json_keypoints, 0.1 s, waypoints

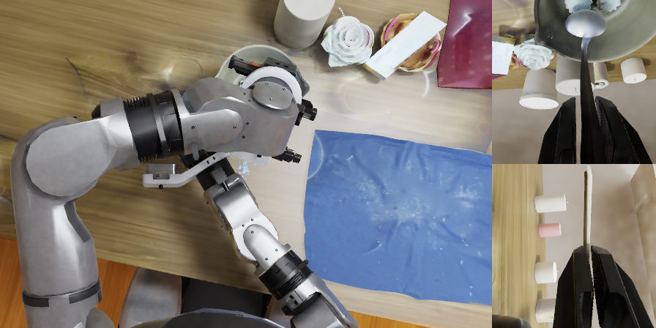R 313 134 122, 73 68 4, 2 -8 100, 3. L 357 5 197, 57 -6 -82, 11 99 1, 13. Camera 141 33 870, 14 -2 -99, 21 -98 5
{"right": {"points": [225.5, 52.4, 117.0, 312.8, 135.3, 110.7, 313.3, 133.4, 133.6]}, "left": {"points": [288.8, 11.9, 295.5, 359.2, 21.5, 197.4, 355.4, -11.7, 197.1]}}

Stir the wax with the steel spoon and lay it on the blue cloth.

{"right": {"points": [225.6, 52.6, 118.5, 312.8, 135.3, 112.2, 313.5, 133.7, 132.1]}, "left": {"points": [280.3, 4.1, 296.4, 348.4, 5.9, 197.1, 346.1, -13.9, 197.2]}}
